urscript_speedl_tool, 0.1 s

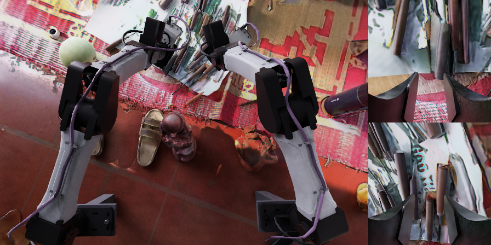R 136 753 387, 24 80 55, 66 27 -69, 44. L -82 762 379, 24 84 49, 82 9 -56, 37. Camera 835, 1 99 15, 100 -1 0

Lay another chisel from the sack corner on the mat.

speedl(in_tool([-0.005, 0.005, 0.009, 0.00, 0.00, 0.00]), a=5) # right
rq_move(122) # right
speedl(in_tool([0.000, 0.000, 0.000, 0.00, 0.00, 0.00]), a=5) # left
rq_move(144) # left
